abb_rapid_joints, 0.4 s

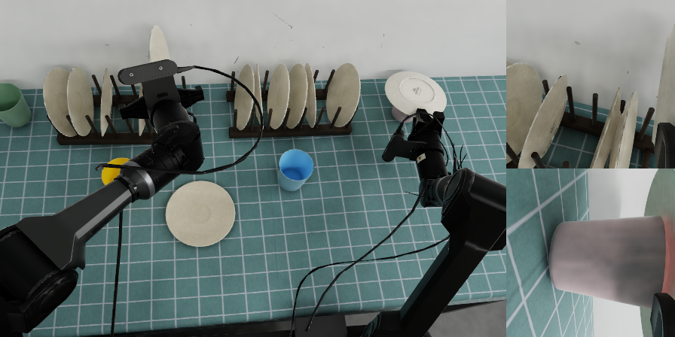R joints -31 130 -58 -25 -57 -80, 498 -509 95, 96 -17 -23, 23 -3 97, 9. L joints -44 113 -93 70 57 -93, 482 83 250, 86 22 -46, 26 -97 1, 3. Camera -1 -6 910, 42 -11 -90, -7 -99 9
T_ROB_R: MoveAbsJ [-31.0,130.0,-58.5,-25.4,-56.8,-79.5], vmax, fine, tool0;
T_ROB_R: g_MoveTo 9.3;
T_ROB_L: MoveAbsJ [-43.5,112.6,-93.4,69.8,56.9,-93.0], vmax, fine, tool0;
T_ROB_L: g_MoveTo 3.1;

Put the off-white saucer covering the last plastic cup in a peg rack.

T_ROB_R: MoveAbsJ [-31.1,129.7,-57.4,-24.6,-60.2,-80.1], vmax, fine, tool0;
T_ROB_R: g_MoveTo 0.0;
T_ROB_L: MoveAbsJ [-43.5,115.1,-94.1,67.6,56.3,-91.8], vmax, fine, tool0;
T_ROB_L: g_MoveTo 0.0;
